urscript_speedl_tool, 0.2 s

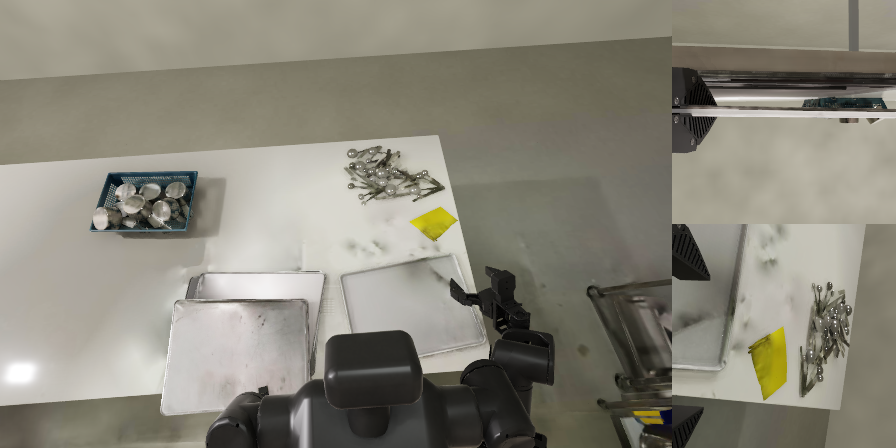R 366 1076 387, -25 60 76, 95 0 32, 108. L -234 1179 69, -26 -3 97, 3 -100 -2, 3. Camera 1219, -2 89 46, 100 2 0

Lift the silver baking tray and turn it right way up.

speedl(in_tool([0.000, 0.000, 0.000, 0.00, 0.00, 0.00]), a=5) # right
rq_move(0) # right
speedl(in_tool([-0.007, 0.049, 0.021, -0.05, -0.03, 0.04]), a=5) # left
rq_move(255) # left
